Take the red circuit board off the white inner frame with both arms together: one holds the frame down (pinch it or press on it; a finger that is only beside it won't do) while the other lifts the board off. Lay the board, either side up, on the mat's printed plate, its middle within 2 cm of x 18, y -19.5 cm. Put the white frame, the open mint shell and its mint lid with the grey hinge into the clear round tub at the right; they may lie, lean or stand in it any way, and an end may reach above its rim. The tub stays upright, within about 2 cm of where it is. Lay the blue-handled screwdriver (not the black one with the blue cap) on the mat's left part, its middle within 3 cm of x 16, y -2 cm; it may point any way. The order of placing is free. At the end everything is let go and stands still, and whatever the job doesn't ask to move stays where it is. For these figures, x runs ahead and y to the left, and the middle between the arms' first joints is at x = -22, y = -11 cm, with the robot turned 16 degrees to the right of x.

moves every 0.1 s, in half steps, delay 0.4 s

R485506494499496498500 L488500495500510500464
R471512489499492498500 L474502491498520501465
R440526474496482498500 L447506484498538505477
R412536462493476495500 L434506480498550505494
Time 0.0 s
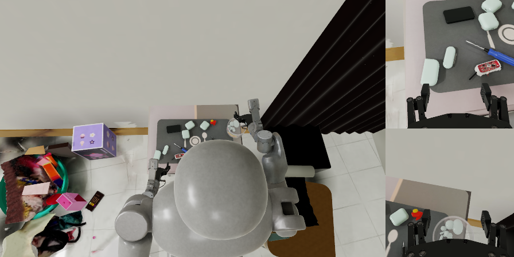C569 R567753370486557581598498518070e597745247 L457788310510560579599498489069e444716185

R395544456493470495500 L420508476496554509500
R387546454494468494500e527490515 L421508478496554509500
R388548453493468492500e524490526 L425508481497550506500
R387548454493466492500 L431506484498544505500
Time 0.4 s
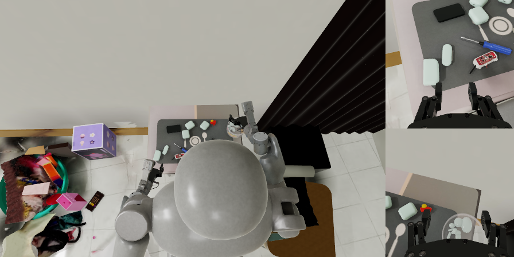C569 R555758365478560577596497529070e599744247 L450789307530560574593497464035e431713188

R386546457494468494500 L449504492498530505500
R386546457493468495500 L468502495498518505500
R385544455493468495500 L486500499501510502500
R386544457494468494500 L494500501
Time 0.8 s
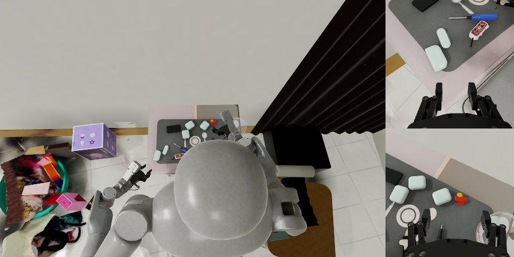C569 R532767355464565567586495551070e601743250 L436790302553563557573499432035e413708196

R385544455494468494500
R386542457494468494500e464502566
R384542457494468494500e459500569
R386542461494468494500
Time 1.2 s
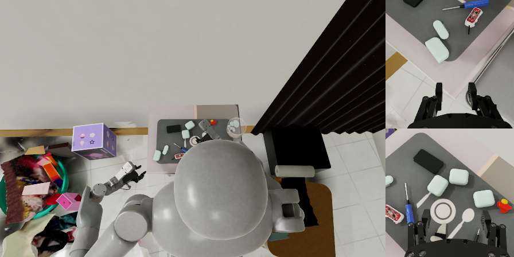C569 R508778346453570554572495570070e597744259 L432790302556564552568500426035e408706201

R384542457494468494500
R387542458496468493500
R390546463494468494500
R397552473494470494500
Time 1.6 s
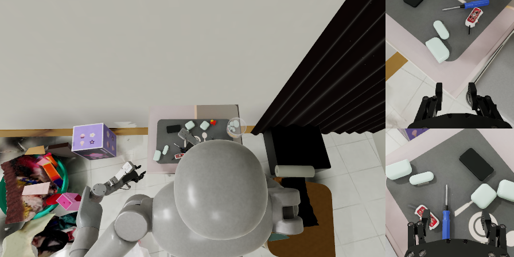C569 R485787336445574538553497584070e588744271 L432790302557564552568500426035e408706201

R421550490497476495500
R442548498498480497500
R466536505500488496500
R481522506501494497500
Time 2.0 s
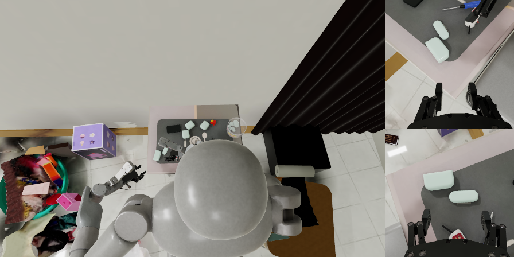C569 R462798327441578521533499594070e575742282 L432790302557564552567500426035e408706201

R489510504e491488517
R498504501e498492513
R502500503
hold
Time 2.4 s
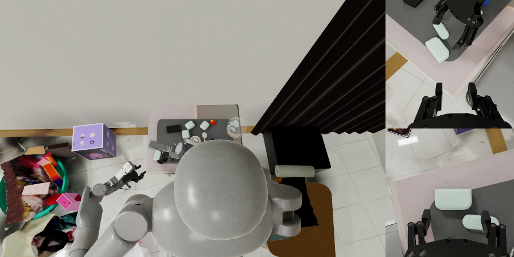C569 R454805327441579514523500597070e565739288 L432790302557564552567500426035e408706201

hold
hold
R489510501
R481520504500498500500
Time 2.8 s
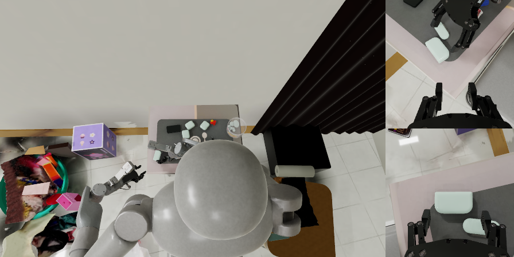C569 R453806327441580514523500597070e564738290 L432790302557564552567500426035e408706201

R484514500
R488512502
R485512502
R487512501500498500500
R488510500e485490511
R489510501
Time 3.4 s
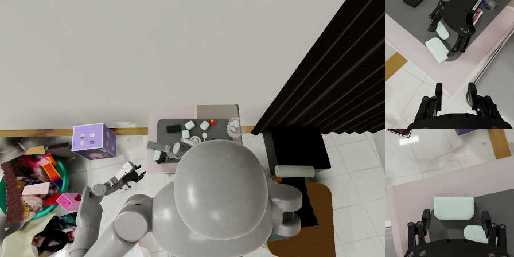C569 R450809328441580514522500597070e561737290 L432790302557564552567500426035e408706201

R493506504
R493506499
R491508500500498500500
R493506499
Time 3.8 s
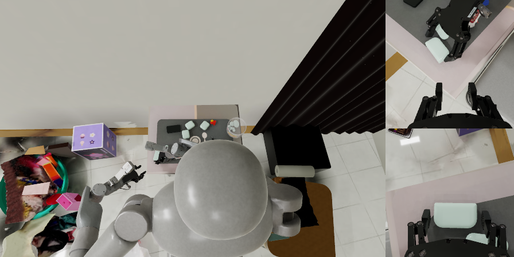C569 R448812328441580513521500598070e558736291 L432790302557564552567500426035e408706201

R497502499500498500479
R499500498500500500479
R498500501500500500486
R500500500499500498491
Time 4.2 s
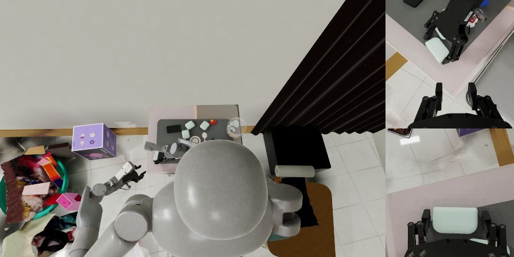C569 R447813328441579513521500598070e556736291 L432790302557564552567500426035e408706201

R499500498499500498491
R500500500500500500491
hold
hold
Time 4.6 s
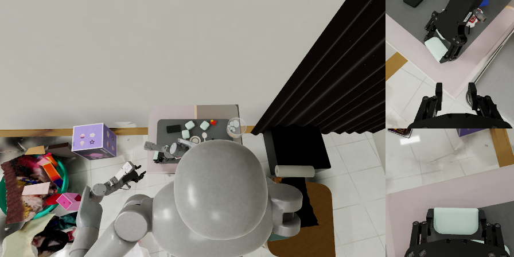C569 R447813328441580512521500598059e556735292 L432790302557564552567500426035e408706201

hold
hold
R500484500
R500466500
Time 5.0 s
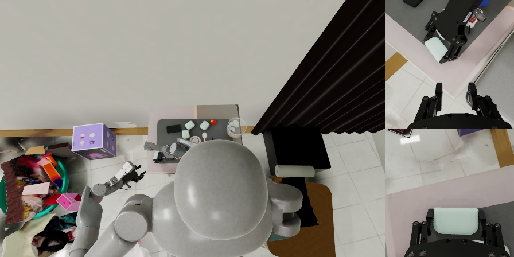C569 R447813328441580512521500598059e556735292 L432790302557564552567500426035e408706201

R510428506
R522400511
R561410527501500497490
R595432538501500493490
R620464549500502488490
R622480548499500489490
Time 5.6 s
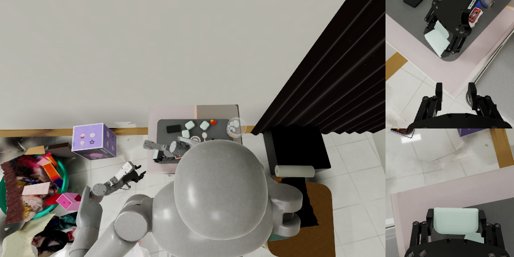C569 R449801328442580512521501598059e563734294 L432790302557564552567500426035e408706201

R626490548498500488490e593456530
R629490549499500487490
R630490551501500486490
R629490549499502487490
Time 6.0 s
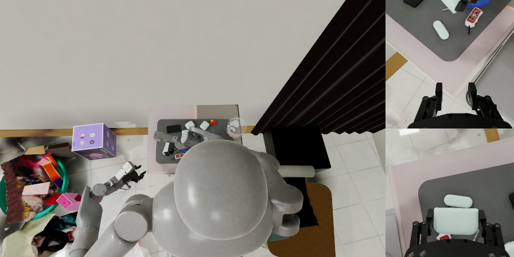C569 R471792336447584510520501598059e579730300 L432790302557564552567500426035e408706201

R628490547500502488490
R628490547500500488490
R629490549499500487490
R630488551499500487490
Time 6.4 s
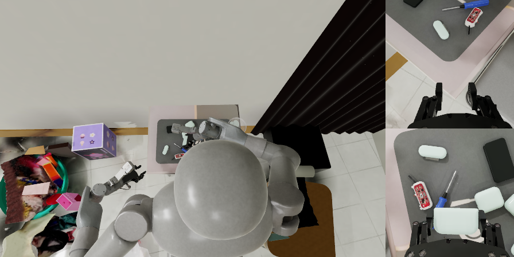C569 R498790345455589509520500598059e596720303 L432790302557564552567500426035e408706201

R630490551499502487490
R631492550499502487490
R629490549499502487490
R629490549499502487490
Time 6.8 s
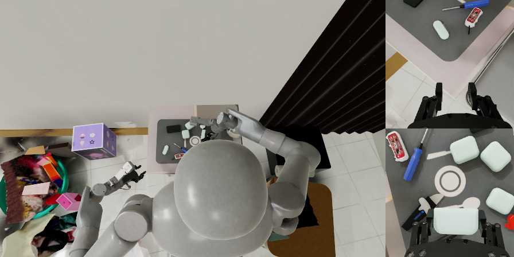C569 R523789353463593507519501598059e609710303 L432790302557564552567500426035e408706201

R614502543498502488490
R603516540499502489490
R570540527501500493490
R546558516
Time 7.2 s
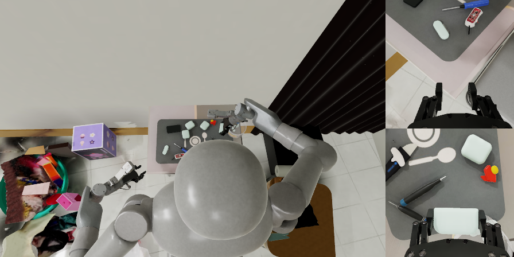C569 R549787362471596506520500598059e617702302 L432790302557564552567500426035e408706201

R519560501
R508552498
R499536498
R499524498
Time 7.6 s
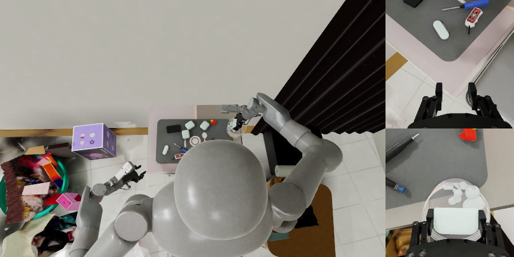C569 R565794369476597506520499598059e618700302 L432790302557564552567500426035e408706201

R499512498500500500514
R499506498500500500508
R499502498500500500505
hold
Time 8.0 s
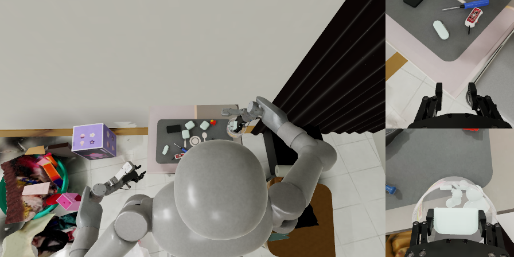C569 R566801369476597505520500598059e616703302 L432790302557564552567500426035e408706201

hold
hold
hold
hold
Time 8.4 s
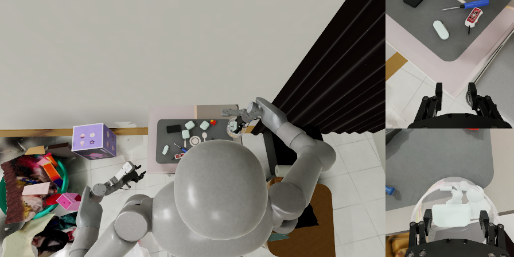C569 R566802369476597505520499598066e616703302 L432790302557564552567500426035e408706201

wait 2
R500484500
R500468500
R499426503
R495394503
R456402495502502503500
R419424479503502505500
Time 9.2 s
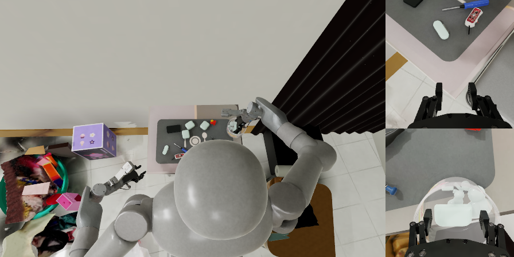C569 R566800368477597505520500598066e617702302 L432790302557564552567500426035e408706201

R390466463504500507500
R376498460503500510500
R372518448500500509500
R372518448500502509500
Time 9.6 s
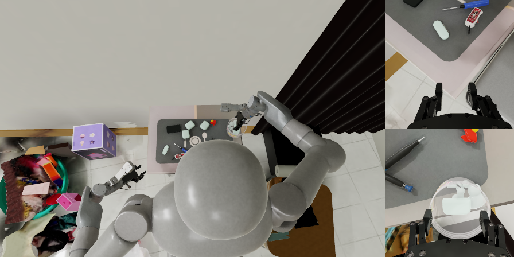C569 R558782365476597505522500598066e619698302 L432790302557564552567500426035e408706201

R371516447500502509500
R372516448500502509500
R371516447499502510500
R371518447499502510500
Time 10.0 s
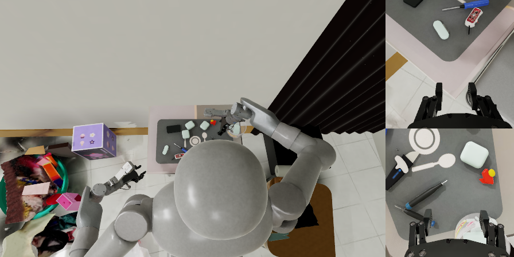C569 R533783357471595509524498597066e612705304 L432790302557564552567500426035e408706201

R371518447499502510500
R371518447499502510500
R372518448499502507500
R373520450499502507500
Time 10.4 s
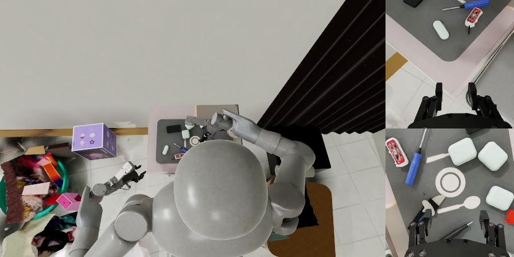C569 R508787348466593511527498596066e599717304 L432790302557564552567500426035e408706201

R383538460500502509500
R393556469499502507500
R427564484498502505500
R449562495
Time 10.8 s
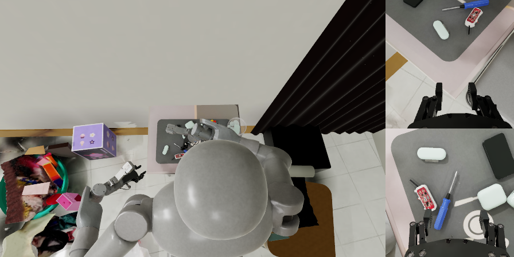C569 R482790339461591513529498596066e581728301 L432790302557564552567500426035e408706201

R477548504500502500500
R485528502
R495514503e496492509
R498506501e501492511
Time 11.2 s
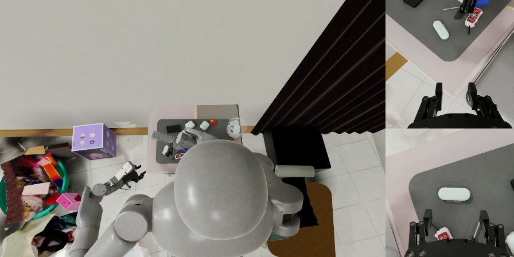C569 R465802336457589514530500595066e567732298 L432790302557564552567500426035e408706201

R502498508
R503500505
hold
hold
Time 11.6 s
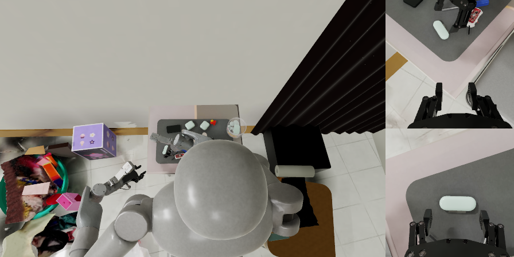C569 R463806335457589514530500595066e563732298 L432790302557564552567500426035e408706201

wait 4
R492514502
R488526502
R488518500
R491516500501500502500
R491516500
R495518498
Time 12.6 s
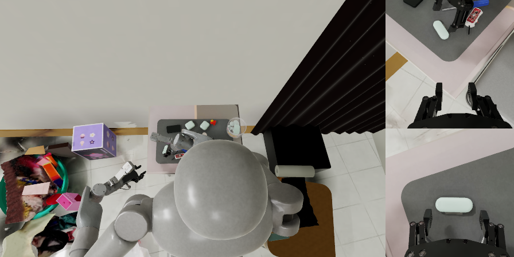C569 R462809336457589514531500595066e562732298 L432790302557564552567500426035e408706201

R492514498e487492505
R492514498e488490507
R495506503
R495506503
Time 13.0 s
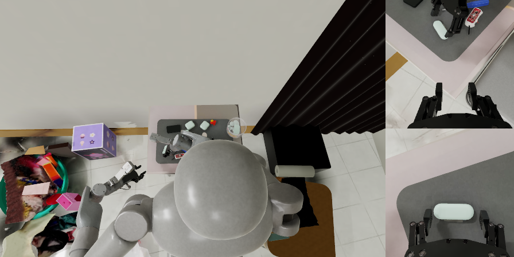C569 R461812337456589514531500595066e560731298 L432790302557564552567500426035e408706201

R492510502
R495508498
R496502498500500500483
R497500499500500500483
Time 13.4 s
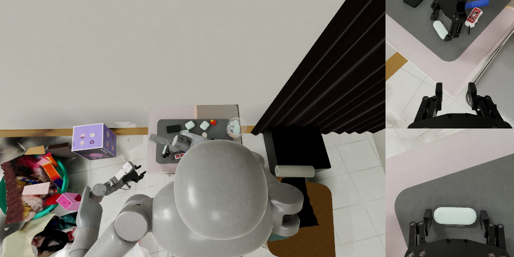C569 R460814337456589514531500595066e558730299 L432790302557564552567500426035e408706201

R497500499500500500489
R499500498500500500491
R499500498500500500491
R499500498500500500491
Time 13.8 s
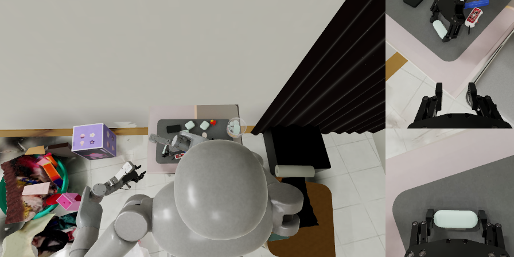C569 R459815337456589514531500595059e557730298 L432790302557564552567500426035e408706201

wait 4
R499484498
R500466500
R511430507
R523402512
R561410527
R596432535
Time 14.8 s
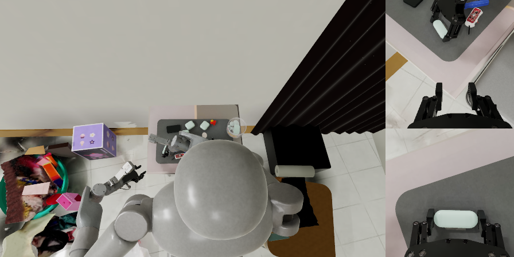C569 R459812336457589514531500595059e559730299 L432790302557564552567500426035e408706201

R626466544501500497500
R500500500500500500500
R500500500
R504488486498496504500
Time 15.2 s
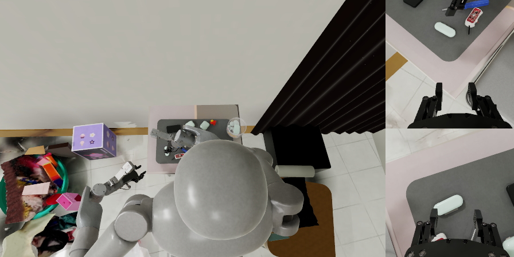C569 R471795340456589514531500595050e569729302 L432790302557564552567500426035e408706201

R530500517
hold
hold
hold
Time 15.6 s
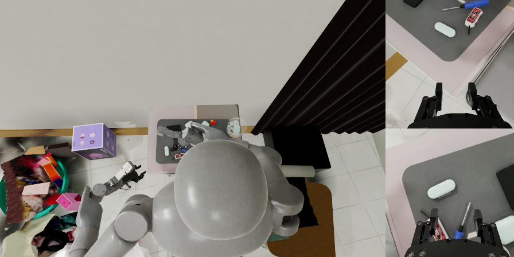C569 R477794341457589514531500595050e576728303 L432790302557564552567500426035e408706201

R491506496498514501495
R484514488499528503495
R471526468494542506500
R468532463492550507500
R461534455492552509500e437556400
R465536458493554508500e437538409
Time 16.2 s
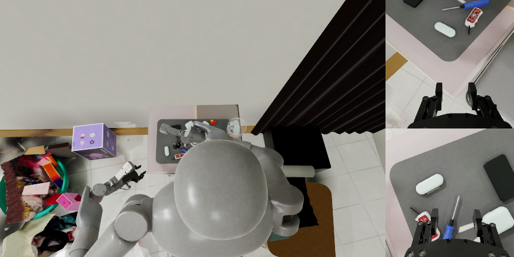C569 R476795342458589520540499592046e575732297 L432790302557564552567500426035e408706201

R469534465494552506500
R466536460492552507500
R472528467494540506500
R480522472495526503500
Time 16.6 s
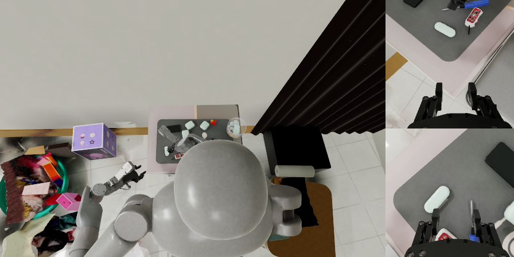C569 R470800338465587535572502569046e563743280 L432790302557564552567500426035e408706201

R494510494499512498500
hold
hold
hold
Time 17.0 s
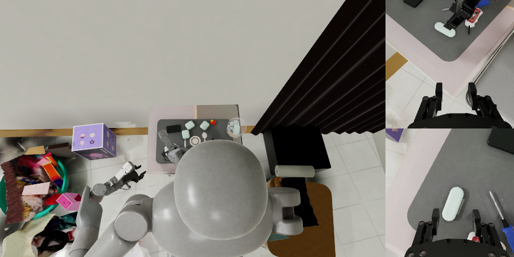C569 R465806332472587541589508544046e555745270 L432790302557564552567500426035e408706201

hold
hold
hold
R496512505
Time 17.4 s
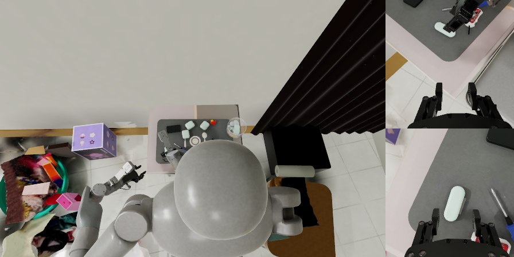C569 R465806332474587541590507544046e554744273 L432790302557564552567500426035e408706201

R493524508501500502500
R496518509
R499514507
R497514506
R497514506
R497512506
R497512506
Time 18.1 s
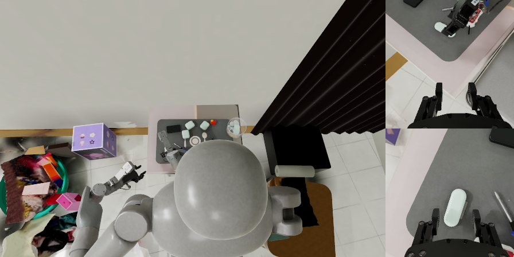C569 R464810333473587541590507543046e554743276 L432790302557564552567500426035e408706201

R495512507501498502500
R495512507
R500508504500500500467
R502502503500500500467
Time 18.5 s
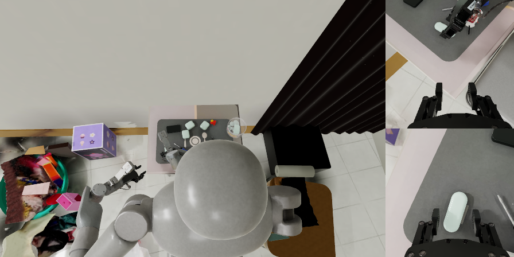C569 R463813334473587541590507543046e554742279 L432790302557564552567500426035e408706201

R500500500500500500478
R500500500500500500491
R500500500500500500491
R501500502500500500492
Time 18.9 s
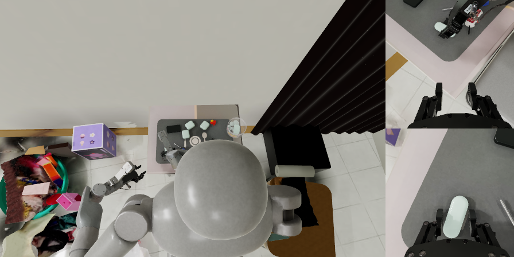C569 R462814335472587541590508544021e554741281 L432790302557564552567500426035e408706201

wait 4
R502484499
R503468501
R515432506
R528406509
R561414523501492502490e569502521
